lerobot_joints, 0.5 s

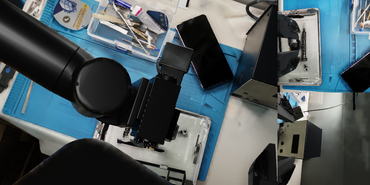R joints 72 -8 -7 -149 -7 -2 4, 268 -226 211, 95 14 -27, 15 -99 2, 82. L joints -73 30 -112 -124 147 -12 76, 233 16 51, 0 1 -100, -1 -100 -1, 29. Camera 154 16 838, 17 6 -98, 31 -95 0
{"right_j1.pos": 71.9, "right_j2.pos": -8.5, "right_j3.pos": -6.6, "right_j4.pos": -149.4, "right_j5.pos": -7.1, "right_j6.pos": -2.0, "right_j7.pos": 4.3, "right_grip.pos": 100, "left_j1.pos": -73.0, "left_j2.pos": 30.1, "left_j3.pos": -111.7, "left_j4.pos": -123.8, "left_j5.pos": 147.2, "left_j6.pos": -11.9, "left_j7.pos": 75.7, "left_grip.pos": 36}

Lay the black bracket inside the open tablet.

{"right_j1.pos": 71.9, "right_j2.pos": -8.5, "right_j3.pos": -6.6, "right_j4.pos": -149.4, "right_j5.pos": -7.1, "right_j6.pos": -2.0, "right_j7.pos": 4.3, "right_grip.pos": 100, "left_j1.pos": -74.1, "left_j2.pos": 25.1, "left_j3.pos": -114.7, "left_j4.pos": -122.3, "left_j5.pos": 148.5, "left_j6.pos": -16.1, "left_j7.pos": 74.1, "left_grip.pos": 32}
